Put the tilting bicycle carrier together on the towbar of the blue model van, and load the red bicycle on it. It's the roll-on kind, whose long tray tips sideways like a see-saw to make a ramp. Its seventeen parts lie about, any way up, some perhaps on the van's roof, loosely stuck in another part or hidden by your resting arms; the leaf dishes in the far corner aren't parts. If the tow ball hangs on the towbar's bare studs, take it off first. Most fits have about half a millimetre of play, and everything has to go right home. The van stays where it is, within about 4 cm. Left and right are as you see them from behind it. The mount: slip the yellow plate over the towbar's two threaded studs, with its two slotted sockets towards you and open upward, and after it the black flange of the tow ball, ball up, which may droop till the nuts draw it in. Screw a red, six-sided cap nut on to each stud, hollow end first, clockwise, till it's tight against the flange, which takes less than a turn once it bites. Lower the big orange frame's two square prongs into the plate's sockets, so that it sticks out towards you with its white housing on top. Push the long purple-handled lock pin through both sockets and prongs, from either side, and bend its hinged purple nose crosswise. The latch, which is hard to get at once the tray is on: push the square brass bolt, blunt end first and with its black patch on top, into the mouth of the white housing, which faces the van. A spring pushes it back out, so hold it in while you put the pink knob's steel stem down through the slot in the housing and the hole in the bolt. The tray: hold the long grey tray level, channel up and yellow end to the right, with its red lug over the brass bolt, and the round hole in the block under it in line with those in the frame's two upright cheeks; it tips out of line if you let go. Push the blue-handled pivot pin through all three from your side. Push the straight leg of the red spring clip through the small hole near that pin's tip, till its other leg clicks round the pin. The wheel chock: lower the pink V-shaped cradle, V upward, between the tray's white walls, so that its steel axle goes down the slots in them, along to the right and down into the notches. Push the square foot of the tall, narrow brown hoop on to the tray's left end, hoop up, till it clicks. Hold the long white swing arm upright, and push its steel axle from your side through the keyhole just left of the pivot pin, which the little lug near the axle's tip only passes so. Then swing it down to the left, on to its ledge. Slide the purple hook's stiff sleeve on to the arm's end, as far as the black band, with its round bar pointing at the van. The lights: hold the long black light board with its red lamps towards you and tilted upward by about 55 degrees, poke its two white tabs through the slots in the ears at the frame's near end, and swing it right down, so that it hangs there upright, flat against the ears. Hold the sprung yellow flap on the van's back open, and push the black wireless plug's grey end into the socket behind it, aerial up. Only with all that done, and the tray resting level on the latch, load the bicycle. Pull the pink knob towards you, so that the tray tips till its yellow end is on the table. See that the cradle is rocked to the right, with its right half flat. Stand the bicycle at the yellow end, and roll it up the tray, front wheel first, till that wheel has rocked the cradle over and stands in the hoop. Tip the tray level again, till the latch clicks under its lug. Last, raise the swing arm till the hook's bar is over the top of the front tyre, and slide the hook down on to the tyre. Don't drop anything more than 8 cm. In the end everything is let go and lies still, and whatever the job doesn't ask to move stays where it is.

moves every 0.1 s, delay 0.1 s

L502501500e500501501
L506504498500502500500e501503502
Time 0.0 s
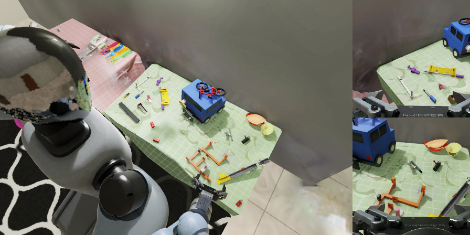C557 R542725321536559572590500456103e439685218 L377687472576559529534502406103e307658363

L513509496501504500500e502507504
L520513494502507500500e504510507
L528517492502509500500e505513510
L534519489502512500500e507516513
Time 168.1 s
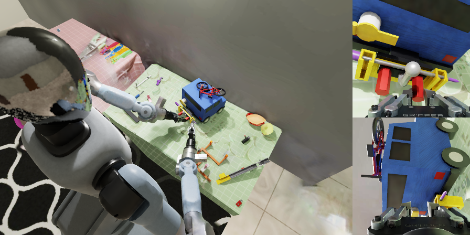C557 R525751410512510599509599489025e519703254 L518769422569568526559469425018e384686425

L499501501514500511490
L499501501515500512490
L499501502514500512490
L499501502514500511490
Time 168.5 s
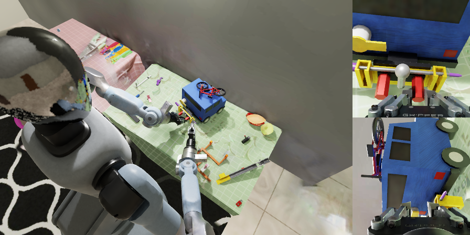C557 R525751410512510599509599489025e519703254 L518769423557571541562495422019e395687425

L499501502511500508490
L499502502508500506490
L499501502504500504490
L499501502
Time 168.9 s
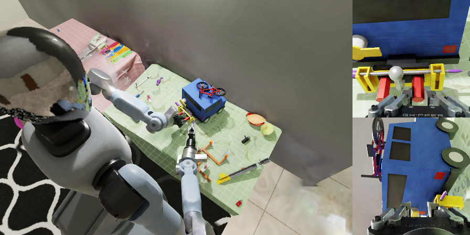C557 R525751410512510599509599489025e519703254 L518769423551571549561510422019e401688424

L499501502e498504498
L499501502e497504498
L499501501
hold
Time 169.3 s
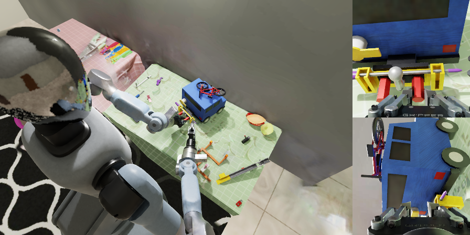C557 R525751410512510599509599489025e519703254 L518769423551571549561510422019e402689423

L499501502
L499501502
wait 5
L499501501500500500514
L499501501500500500508
L499501501500500500505
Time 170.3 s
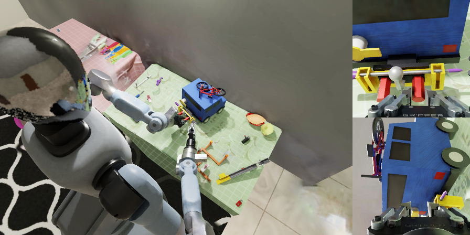C557 R525751410512510599509599489025e519703254 L517769424550571549562511422026e401689423

L501499498
L501499498
hold
hold
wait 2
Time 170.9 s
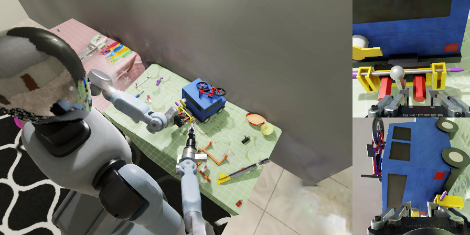C557 R525751410512510599509599489025e520701253 L517769423551571549561510422026e401689423

hold
R502496491500496493500 L496494496
R503492483501491487500 L492488491
R509494480501489485500 L490485488
R510498481501489485500 L490484487
R512502479500490485500 L488484489503507502500
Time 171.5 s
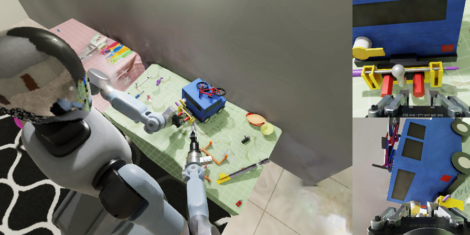C557 R527749401497507600533594494025e525695250 L513763419551571549560512421026e397686425

R513503479500490485500 L487483491505514505500
R514504480501489485500 L486482496506516506500
R514505481501489485500 L487479499507517505500
R515506480500490485500 L486481503507517505500
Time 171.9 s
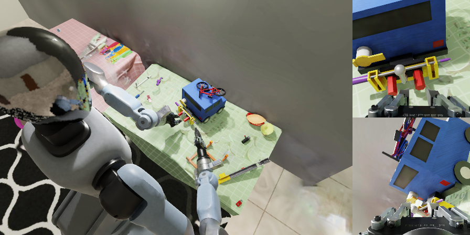C557 R531750394484507598551586503025e530690249 L508757417555571543541522412026e392679430

R515506480500490485500 L485483507507516505500
R515507481500490485500 L486484511507516505500
R516507481500490485500 L486485512507516506500
R516507481501490485500 L486486516507515506500
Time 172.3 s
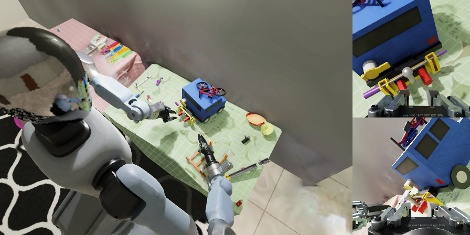C557 R535752386470511595567573513025e534685250 L502751420559572536516533407026e383666435

R517507481501490485500 L487487516507516505500e486457511
R516509481500490485500 L487489519507516505500e488455510
R517508482500490485500 L488489522508516506500
R516508482501490485500 L489491524508515506500
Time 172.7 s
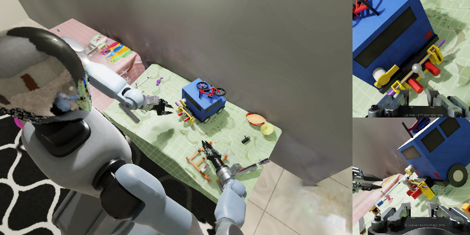C557 R540755378458517589578557526025e537683252 L497746426561574528490542410026e376651438

R516508482501490485500 L490492524508515505500
R516510482501490485500 L490495526508515506500e495466502
R516509483501489485500 L492497527507514506500e499467501
R515511483500489485500 L495498529508515505500
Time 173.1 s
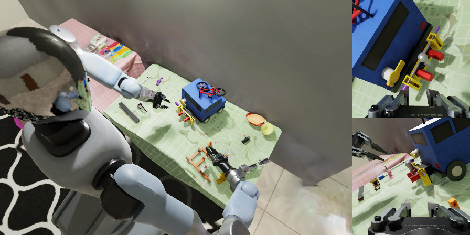C557 R545759370448526581583539541025e540681256 L493745434561577521466549420026e373640439

R515510484501490485500 L496501528507515505500
R514511484501490486500 L499508527507515506500
R513512484501490486500 L504511524508515506500
R509507492501495491500 L503507515505508503500
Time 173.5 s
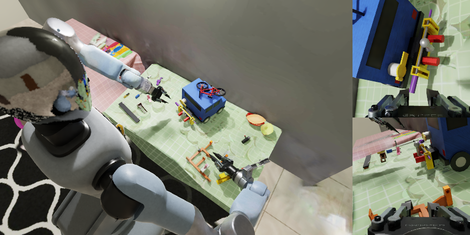C557 R550764363442537573582520554025e542680260 L493747443559580514444553436026e376633439

R507508493500495493500 L505508510504507503500
R505511491500493491500 L507511506504510504500
R507509493501494491500 L508509507504509503500
R505505496500496495500 L504506507503505502500
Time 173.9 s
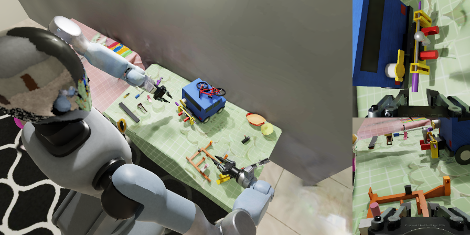C557 R552767360441543569579510561025e543680262 L495751445557581512435553446026e381632440

R502505498500497496500 L501503504
R501507499501497495500
R501507499500497495500
R501506500500497495500
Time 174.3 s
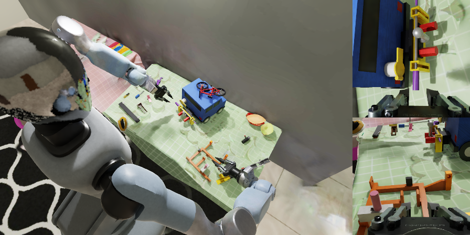C557 R552770359441546566576506564025e543680263 L495752446556582512434553448026e383631440

R501504500501497495500
R500505499501496496500
R499504500500497497500
R501503500
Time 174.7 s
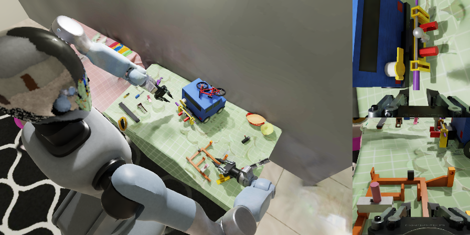C557 R553772359441549564574501568025e543680264 L495752446556582512434553448026e384632440

hold
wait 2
L508511501503500496500
L514520502505500493500
L507520497502500497500
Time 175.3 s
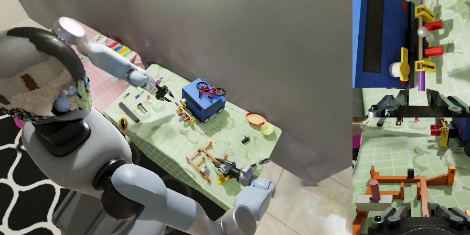C557 R553772359441550563574501568025e544680265 L499755447561578515436559450026e385634441

L507516499502500497500
L511512502503499495500
L506515500502499497500
L506511501
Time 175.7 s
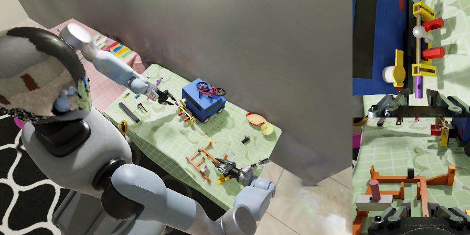C557 R553772359441550563573501568025e544680265 L502761447564575517439564452026e389640441

L506508502
L506506502
L504504501
L503503501
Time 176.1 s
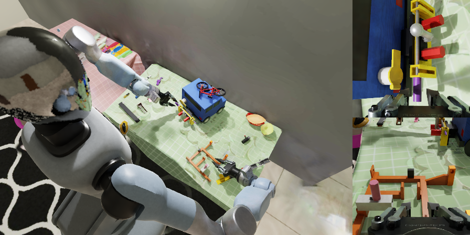C557 R553772359441550563573501568025e544679265 L503764448564574518439564453026e392642441

L504503501
L505504501
L505504501
L504504501
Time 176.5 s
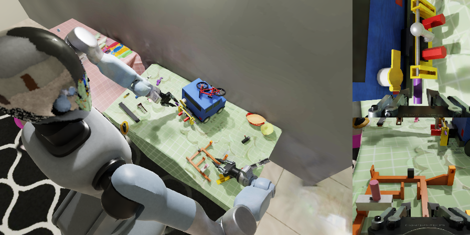C557 R553772359441550563573501568025e544679265 L505765448564574518439564453026e393643441

L502503501
hold
hold
hold
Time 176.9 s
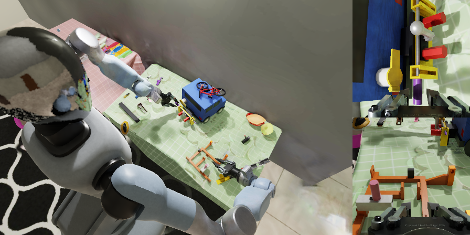C557 R553772359441550563573501568025e544679265 L505766448564574518440564452026e394644441

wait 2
L501500499499500500474
L500500499500500500474
L500500500500500500485
L500500500500500500488
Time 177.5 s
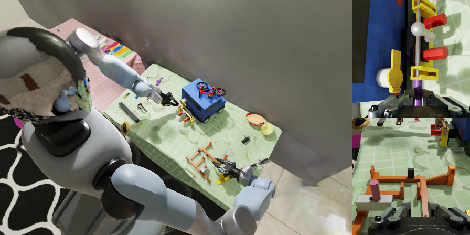C557 R553772359441550563573501568025e544679265 L506766448565574518440564452013e394644441

L500500500500500500488
L500500500500500500488
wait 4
L495500507
L489500513
L485500519
L485500519
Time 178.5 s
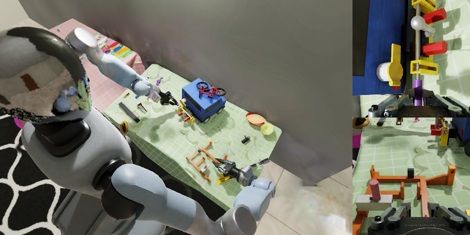C557 R553772359441550563573501568025e544679265 L503766452565574517440564452013e392644441

L486500519
L486500519
L486500519
L486500519
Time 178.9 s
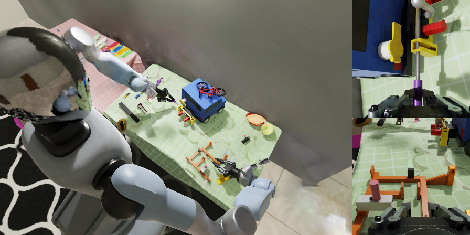C557 R553772359441550563573501568025e544679265 L498766458565574517440564452013e388643441

L485500519
L485500520e486502499
L485500520e487502499
L486500518
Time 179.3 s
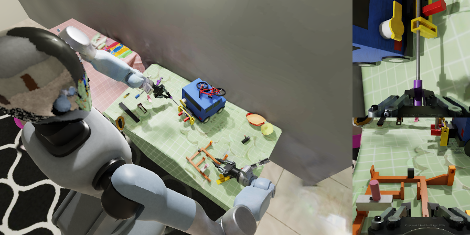C557 R553772359441550563573501568025e544679265 L492766466565574517440564452013e383642440

L487500518
L486500519
L485500520
L485500519
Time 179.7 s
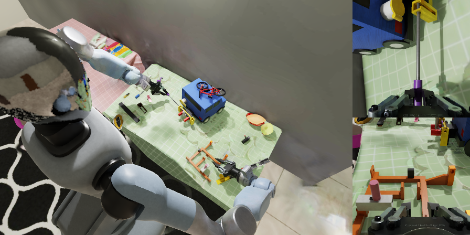C557 R553772359441550563573501568025e544679265 L487766472565574517440564452013e381642440

L486500518
L489500515
L491500513
L494500508
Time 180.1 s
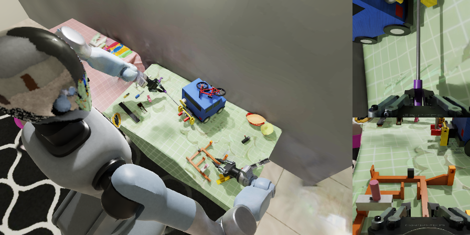C557 R553772359441550563573501568025e544679265 L483766477565574517440564452013e379643440

L494500507e494503499
L494500507
L494500507
L495500506
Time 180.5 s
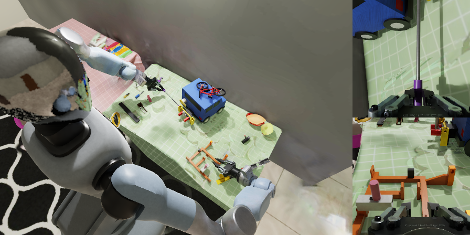C557 R553772359441550563573501568025e544679265 L482766479565574518440564452013e378643440

L495500506
L495500506
L495500505
L496500503
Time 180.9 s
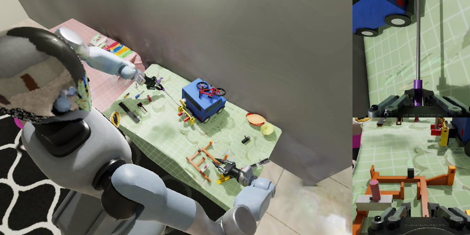C557 R553772359441550563573501568025e544679265 L480766481565574518440564452013e377643439

L498500501
hold
hold
R492499509
R486498516
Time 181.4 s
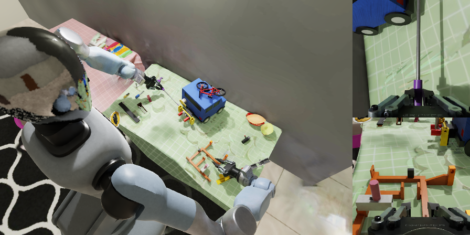C557 R553772360442550564574501567025e544679265 L480766481565574518440564452013e377643439

R483497516
R490498509
R492502507
R493505508
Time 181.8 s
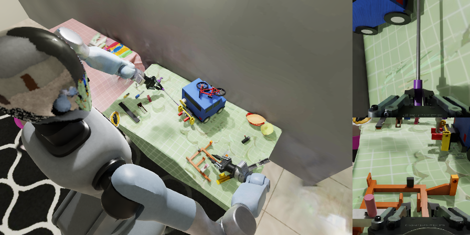C557 R548772364441550564574500567025e544679265 L480766481565574518440564452013e377643439

R491504508
R494502504
R496503503
R496504503
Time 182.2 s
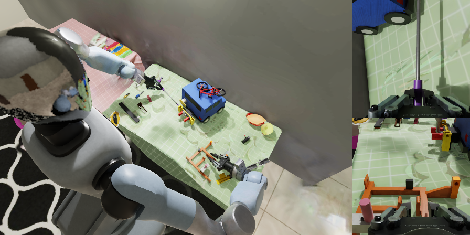C557 R546773367441550564574500568025e543680266 L480766481565574518440564452013e377643439

R495504504
R496504503e496508501
R495505503e495508501
R496502504
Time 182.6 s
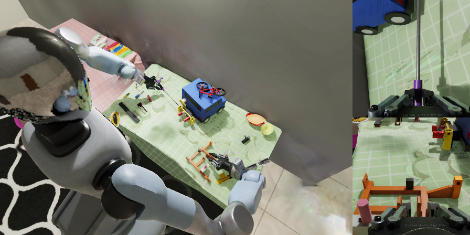C557 R544774368441550563573501568025e543682266 L480766481565574518440564452013e377643439

R498501502
hold
hold
hold
R500501500500500500474
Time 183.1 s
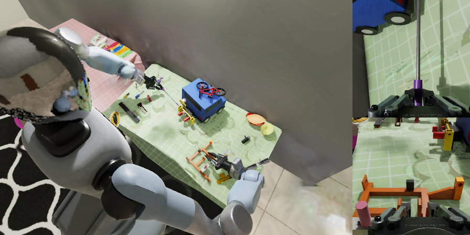C557 R544775369441550563573501568025e542682266 L480766481565574518440564452013e377643439

R500500500500499500474
R500500500500500500485
R501500500500500500495
R500500500500500500495
